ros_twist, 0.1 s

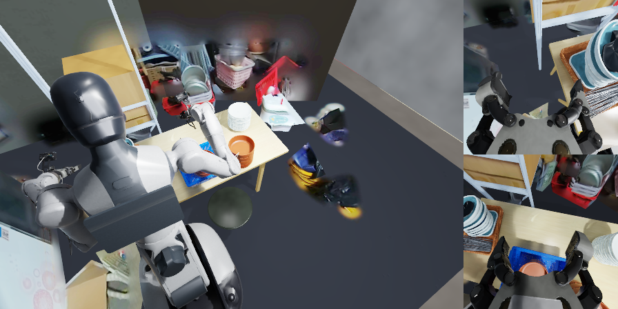R 439 -366 349, 79 20 -58, 24 -97 -2, 115. L 453 342 238, 79 -22 -58, -26 -96 1, 121. Camera -562 -146 1254, 53 -28 -80, -47 -88 0

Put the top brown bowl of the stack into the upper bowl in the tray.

right_twist: {linear: {x: -0.087, y: -0.106, z: -0.048}, angular: {x: 0.06, y: 0.12, z: -0.10}}
right_gripper: {position: 0.106}
left_twist: {linear: {x: 0.000, y: 0.000, z: 0.000}, angular: {x: 0.00, y: 0.00, z: 0.00}}
left_gripper: {position: 0.121}
